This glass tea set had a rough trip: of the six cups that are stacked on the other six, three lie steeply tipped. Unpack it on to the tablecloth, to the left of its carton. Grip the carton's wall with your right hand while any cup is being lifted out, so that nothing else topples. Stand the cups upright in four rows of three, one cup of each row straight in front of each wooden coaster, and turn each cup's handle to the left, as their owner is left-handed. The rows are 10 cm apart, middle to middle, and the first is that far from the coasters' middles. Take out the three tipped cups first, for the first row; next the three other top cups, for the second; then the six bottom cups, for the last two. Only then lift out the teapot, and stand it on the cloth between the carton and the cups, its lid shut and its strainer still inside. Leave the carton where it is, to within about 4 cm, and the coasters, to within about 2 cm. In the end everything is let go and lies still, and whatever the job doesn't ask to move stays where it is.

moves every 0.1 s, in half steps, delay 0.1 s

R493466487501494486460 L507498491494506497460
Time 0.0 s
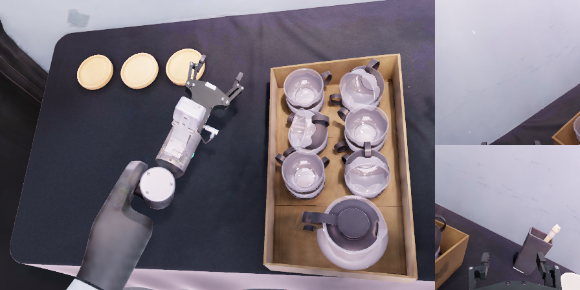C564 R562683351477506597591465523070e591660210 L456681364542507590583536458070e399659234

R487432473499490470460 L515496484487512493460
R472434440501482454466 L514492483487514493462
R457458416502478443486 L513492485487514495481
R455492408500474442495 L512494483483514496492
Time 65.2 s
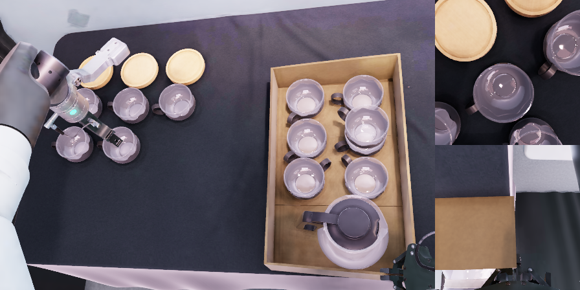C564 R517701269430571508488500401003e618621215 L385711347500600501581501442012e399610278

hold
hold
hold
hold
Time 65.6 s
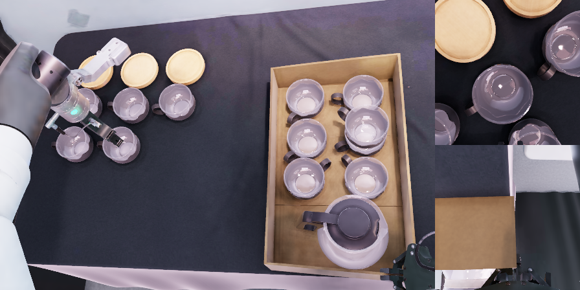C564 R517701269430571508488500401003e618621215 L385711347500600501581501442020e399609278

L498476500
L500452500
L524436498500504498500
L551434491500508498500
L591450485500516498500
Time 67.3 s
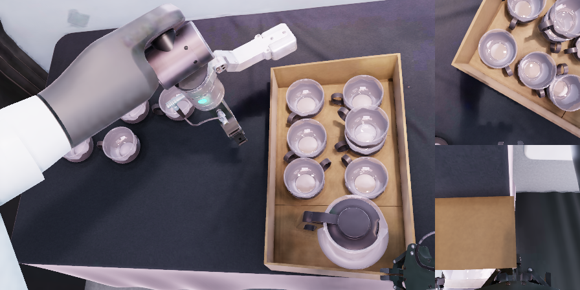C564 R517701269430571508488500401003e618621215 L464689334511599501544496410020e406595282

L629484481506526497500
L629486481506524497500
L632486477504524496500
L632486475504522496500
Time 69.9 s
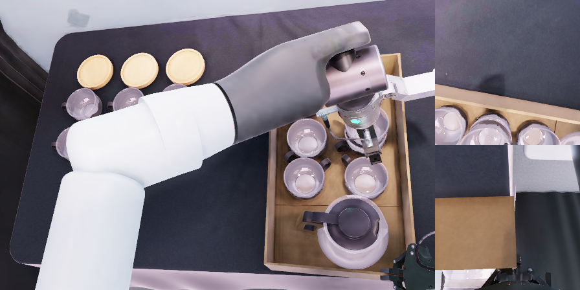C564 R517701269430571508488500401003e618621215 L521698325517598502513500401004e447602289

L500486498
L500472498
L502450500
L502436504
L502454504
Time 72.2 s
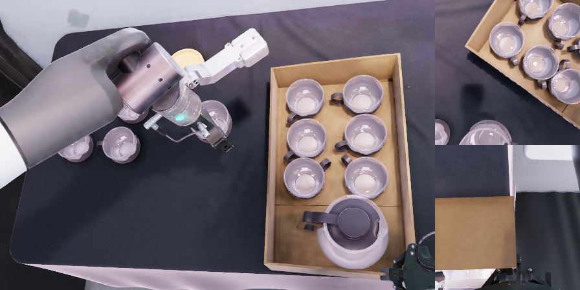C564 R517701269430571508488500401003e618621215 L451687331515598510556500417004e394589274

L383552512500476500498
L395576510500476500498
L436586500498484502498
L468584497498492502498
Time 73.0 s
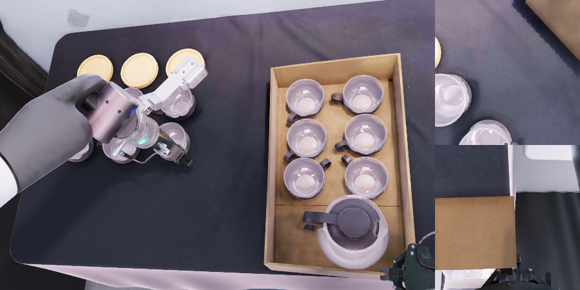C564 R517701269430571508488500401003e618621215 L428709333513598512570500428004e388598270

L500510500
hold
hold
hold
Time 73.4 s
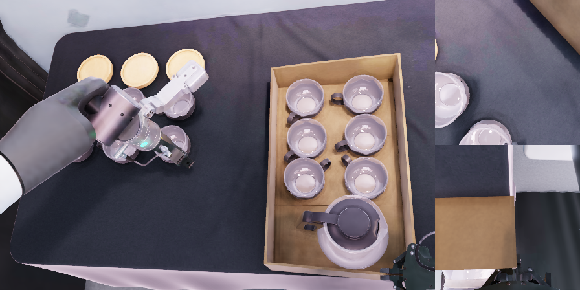C564 R517701269430571508488500401003e618621215 L427711333513599512570499428004e388600270

L500500502500500500518
L500500502500500500518
L500500502500500500514
hold
hold
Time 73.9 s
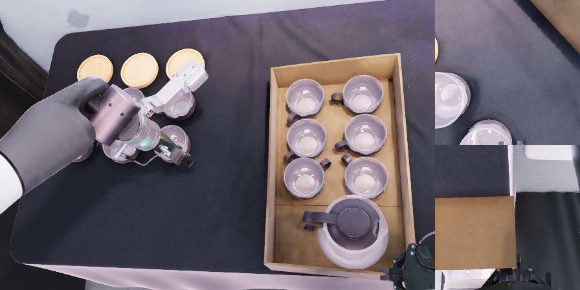C564 R517701269430571508488500401003e618621215 L427711333513599512570500429020e388600270

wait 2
L500474498
L498448498
L531430509
L564428516
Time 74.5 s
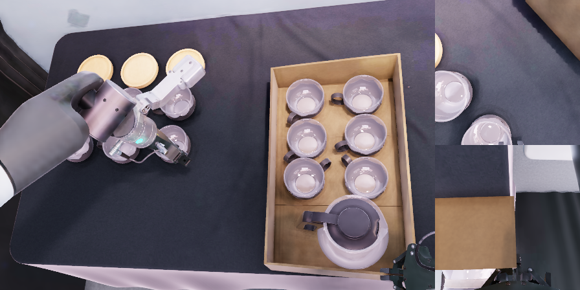C564 R517701269430571508488500401003e618621215 L427705333512599511570499429020e388598270

L609444525
L630462531
L642474530
L640478530
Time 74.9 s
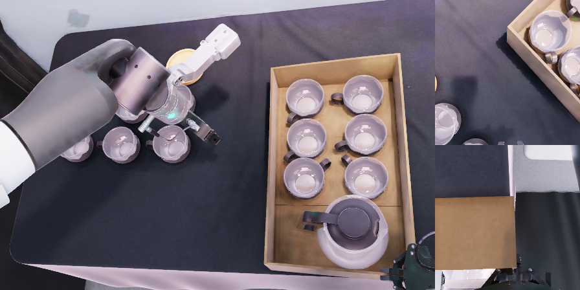C564 R517701269430571508488500401003e618621215 L449695338513599512570499429020e396596276

L640478530
L640478530502504500500
L640482530e626490538
L640486530e638492531
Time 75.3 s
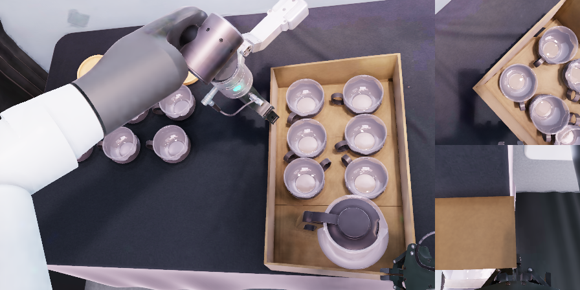C564 R517701269430571508488500401003e618621215 L477691344513598512570499428020e416598286

L610506531
L587528524
L541530508
L512514499
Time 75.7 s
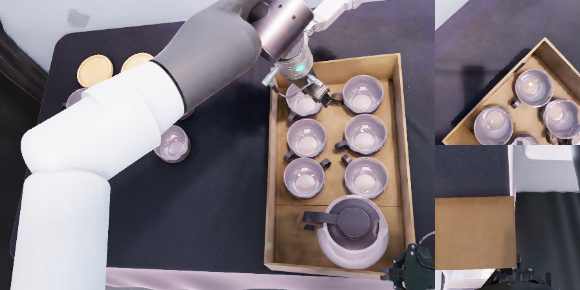C564 R517701269430571508488500401003e618621215 L498692349514598512569499428020e437600289

L494502501
L496500502
L496500500
L496500500
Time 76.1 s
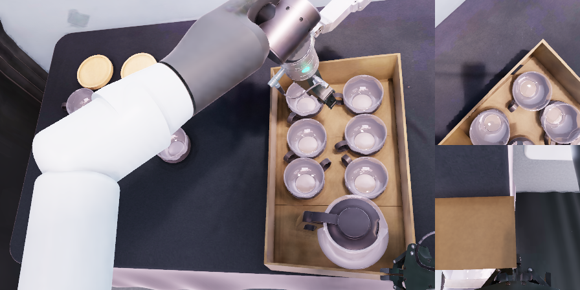C564 R517701269430571508488500401003e618621215 L499693349514598512569500428020e440601289

L496500500
L496502498
L496502498
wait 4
L498530502
L500560504
L502560500
L502550498
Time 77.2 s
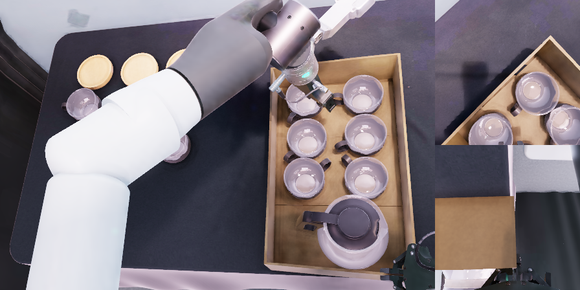C564 R517701269430571508488500401003e618621215 L498700350513598512569500428020e442604289

L502546502
L502540500
L502528498
L502512500500502500481
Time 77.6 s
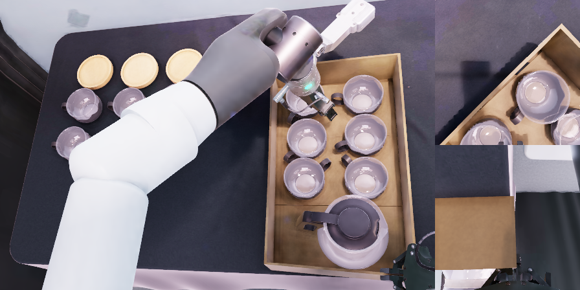C564 R517701269430571508488500401003e618621215 L499708350513598512569500428020e445610288

L500506500500502500481
L500502502500500500490
hold
hold
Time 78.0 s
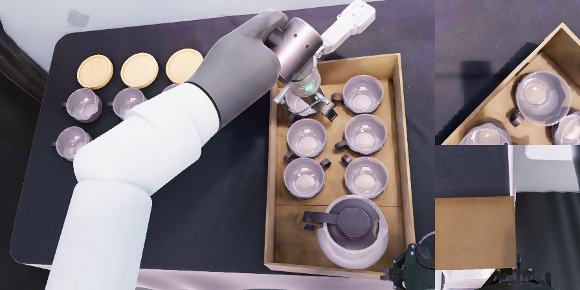C564 R517701269430571508488500401003e618621215 L499709350513598512569500427004e446610288

hold
L500486500
L500470500
L502446502
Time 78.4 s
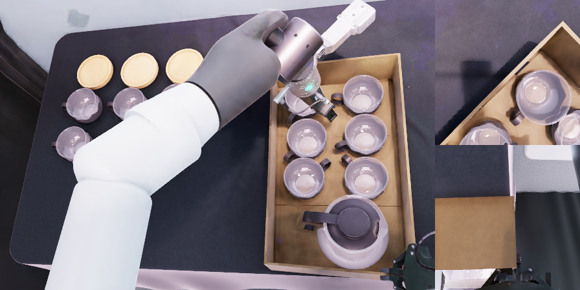C564 R517701269430571508488500401003e618621215 L499708350512599512569500427004e445609288

L504430504
L498412504502504500498
L494400503502510500498
L496432504502506498498e486446501
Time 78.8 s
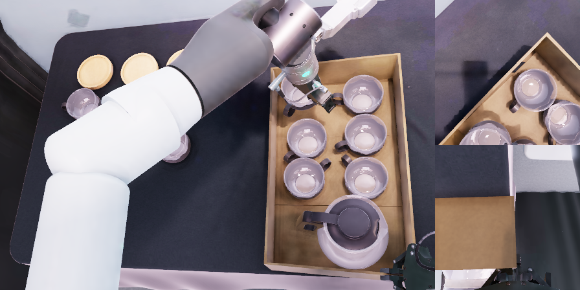C564 R517701269430571508488500401003e618621215 L498695349512599511567500426004e441602289

L500472504e498472500
hold
hold
L504496502
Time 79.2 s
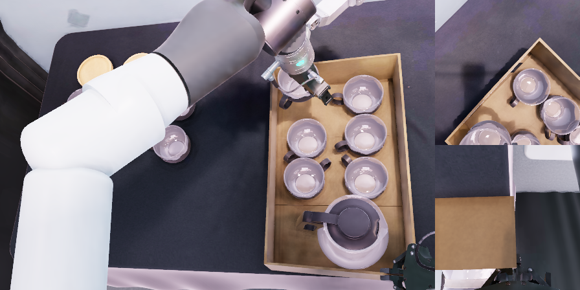C564 R517701269430571508488500401003e618621215 L497689350513599511566500425004e440596289

L504498502
hold
hold
hold
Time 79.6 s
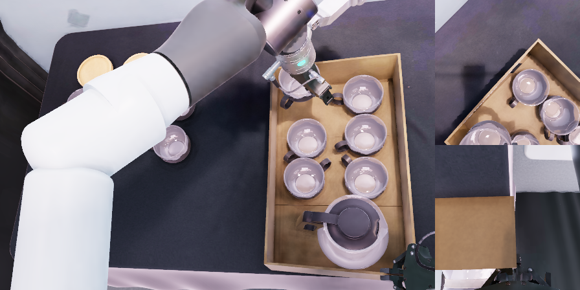C564 R517701269430571508488500401003e618621215 L498689350513598511566500425004e438595289

hold
L473472493500504500498
L446446485500508500498
L402458480500516500498
L372486470500522500498e391442477
L356510462498522500498e386456467
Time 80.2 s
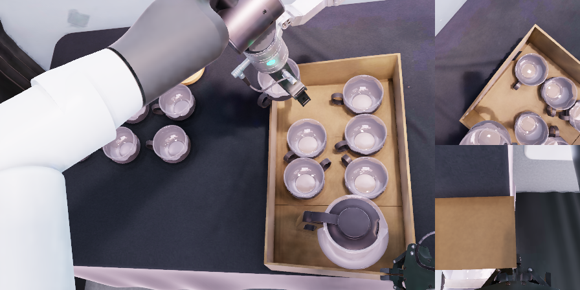C564 R517701269430571508488500401003e618621215 L485682346515598510559500419004e426588287

L356512462500524502498
L359516460500524500498
L359516458498526500498
L357518458498526500498e394516442
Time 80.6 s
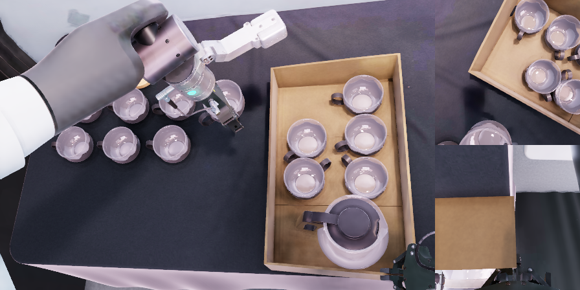C564 R517701269430571508488500401003e618621215 L456686339516598508542500409004e406582280

L362518461500526500498e395530436
L367518459498526496498
L367518459498526498498
L362518461500526500498e429530431
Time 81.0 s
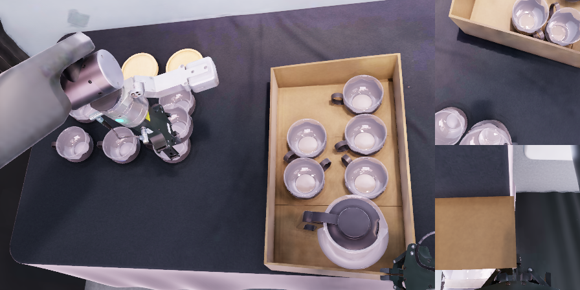C564 R517701269430571508488500401003e618621215 L428689331517599503521500402004e388585268

L360518462500526498498e431542428
L364518463500522496498
L362518463500522498498
L362518463500524500498
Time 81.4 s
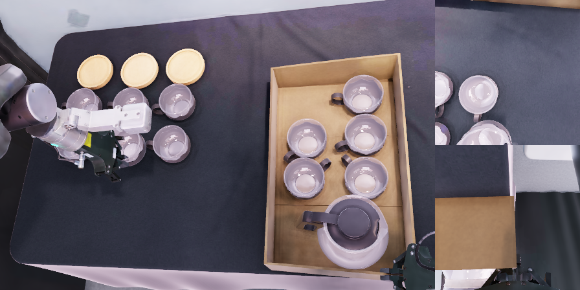C564 R517701269430571508488500401003e618621215 L401693323518598500499500400004e376591256

L358520464500522502498e472540457
L360524462500522500498e479544468
L362530461500518498498
L384544467498516502498
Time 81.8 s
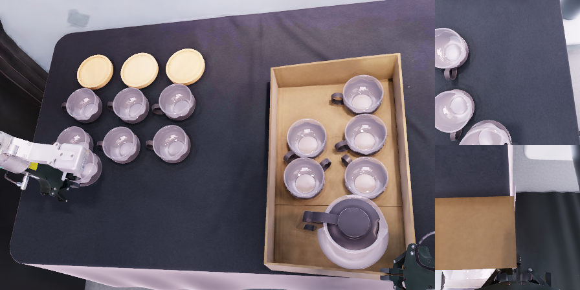C564 R517701269430571508488500401003e618621215 L373697316518598497480500402004e372597249

L411556477500512502498
L456556484498508500498
L479548488
L498534496e505524508
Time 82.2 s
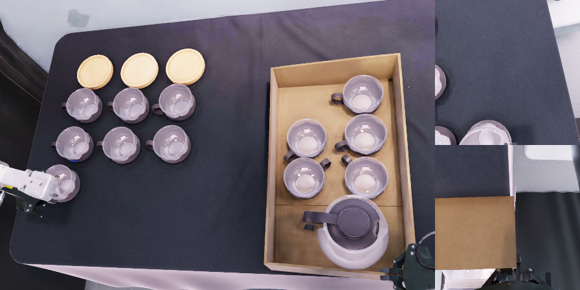C564 R517701269430571508488500401003e618621215 L358707312517598496473500404004e374602253

L498524496e502520500
L502510500
hold
L502500504
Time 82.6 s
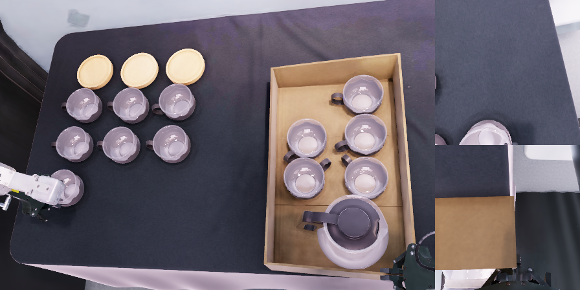C564 R517701269430571508488500401003e618621215 L358711311517598494473499404004e375605255

hold
hold
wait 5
L500500500500498500518
L500500500500498500518
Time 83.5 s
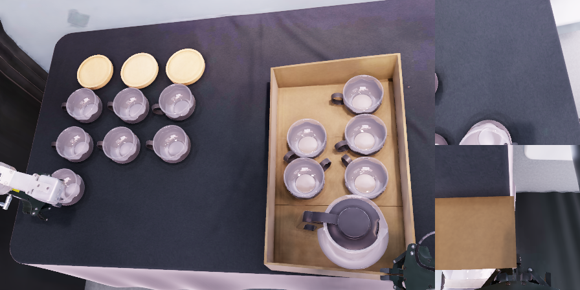C564 R517701269430571508488500401003e618621215 L358711312517598495473500404005e375605255

L500500498500500500514
hold
hold
hold
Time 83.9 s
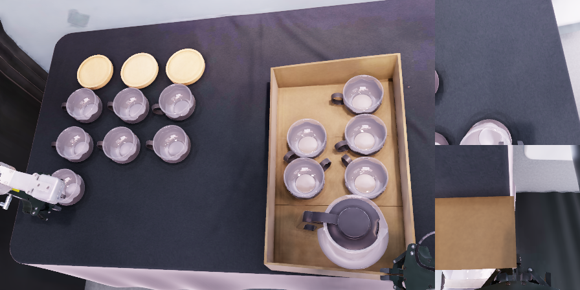C564 R517701269430571508488500401003e618621215 L358711312517598495473500404020e375605254

hold
L498476500
L498450502
L525436512502498502500
L556434519
L601452530502496500500
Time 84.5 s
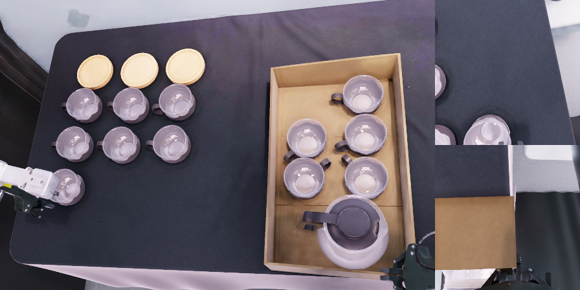C564 R517701269430571508488500401003e618621215 L360702312515599494474498403020e373601250

L624470536502494502500
L640482530500498502500
L638484531500496504500
L638486531500496504500
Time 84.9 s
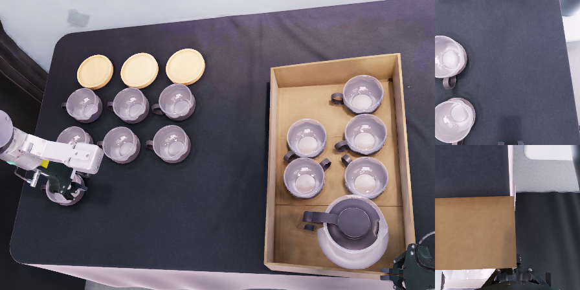C564 R517701269430571508488500401003e618621215 L384696318513599496480498402020e373597250

L638486531502496504500
L638488531500496504500
L640488530500496504500
L638488531501494506500
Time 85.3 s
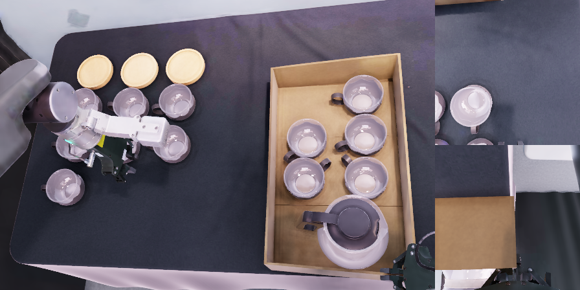C564 R517701269430571508488500401003e618621215 L411694324510599497486499401020e379596260

L635490527501494506500
L637490529500496504500
L635492527500494504500
L636492531501494506500
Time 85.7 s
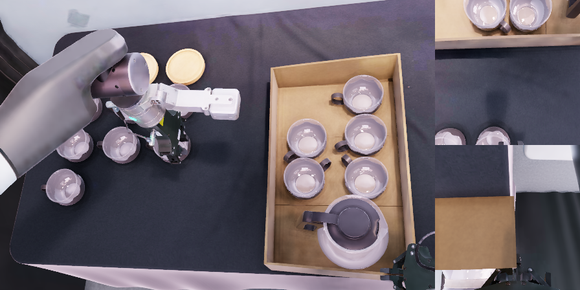C564 R517701269430571508488500401003e618621215 L437691330506600498492499400020e392595273

L636490531501494506500
L635490529500494504500
L635490529500494504500
L635496529500494504500
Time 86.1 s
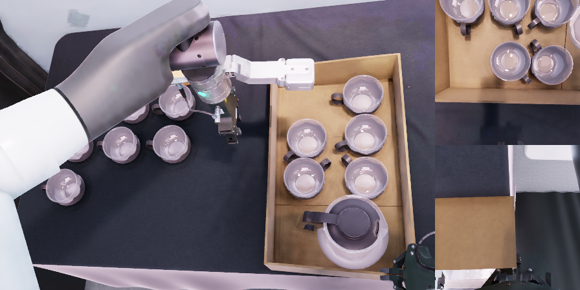C564 R517701269430571508488500401003e618621215 L464689337503600499498499400020e412596284

L635498529502494504500
L611520521
L588538515500496502500
L543530506
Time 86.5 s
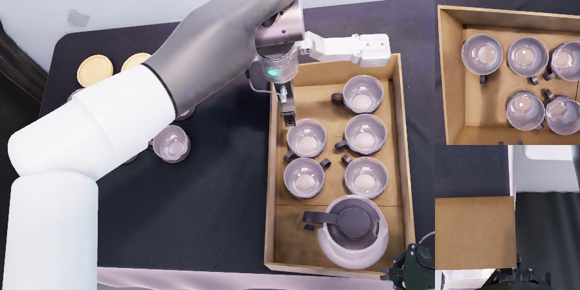C564 R517701269430571508488500401003e618621215 L488690343500600501501501400020e434600289

L514512499
L496502500
L496502500
hold
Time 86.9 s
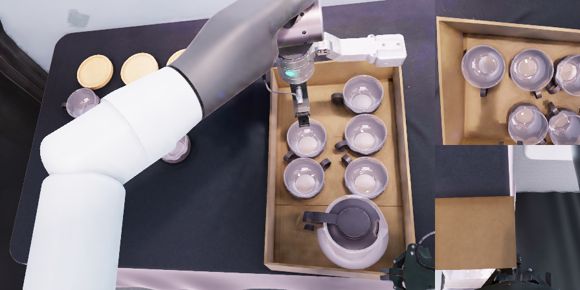C564 R517701269430571508488500401003e618621215 L492693343500600500502500400020e440603289

hold
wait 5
L500530500
L502560500
L502562496
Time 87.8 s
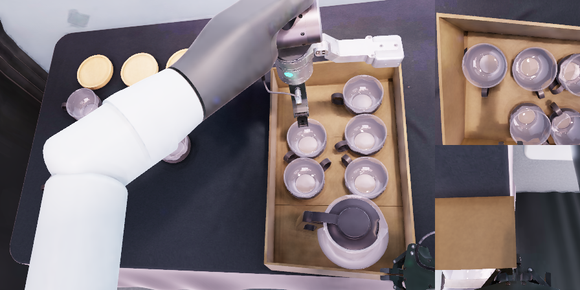C564 R517701269430571508488500401003e618621215 L491696343500600501503501400020e441605289

L502552496498502500500
L500546500
L500538498
L500528498
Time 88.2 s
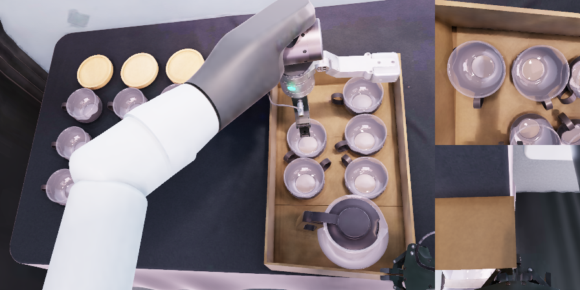C564 R517701269430571508488500401003e618621215 L492707343500600499502499400020e444611288

L502514500500500500481
L500504500502500500481
L502500500502502500490
hold
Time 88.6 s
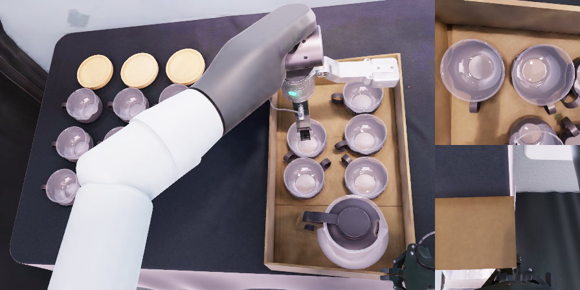C564 R517701269430571508488500401003e618621215 L492709343500600500502500400004e445613288

hold
hold
L500484502
L500470500
L500446502
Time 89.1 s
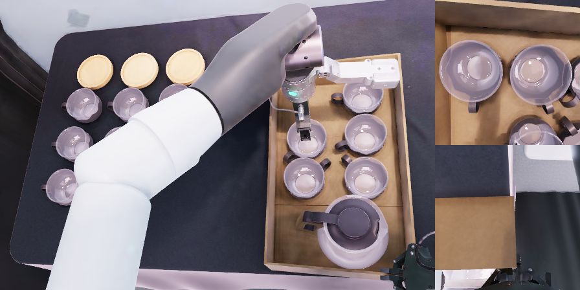C564 R517701269430571508488500401003e618621215 L492708342500600500501500400004e444612288

L500432502
L498414504500504500498
L494404503500510500498
L494436505502506500498
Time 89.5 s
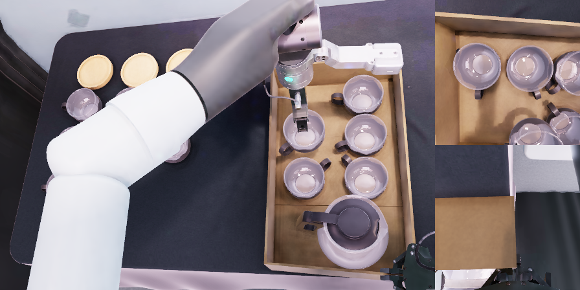C564 R517701269430571508488500401003e618621215 L491694342500600499499499400004e441604289

L496476504
hold
hold
hold
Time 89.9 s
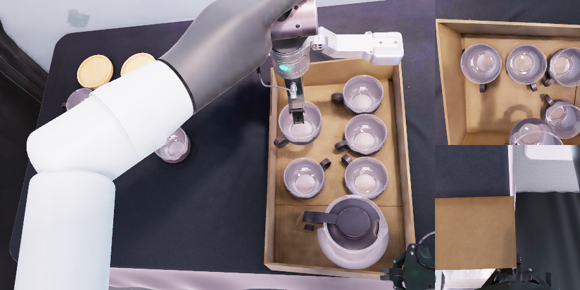C564 R517701269430571508488500401003e618621215 L490689342500600500497500400004e437599289

L473476495500504500498
L447452489500510500498
L406468485502518500498
L377498480502524500498
L361522472498526500498
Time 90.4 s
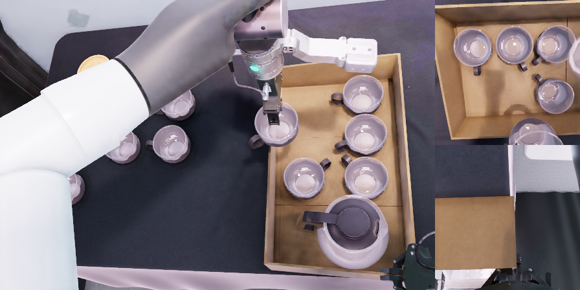C564 R517701269430571508488500401003e618621215 L478684340500600500487500401004e425594288

L365526473500528500498e398478464
L365530473500530500498e408478459
L363530471500532502498
L363530471500530502498
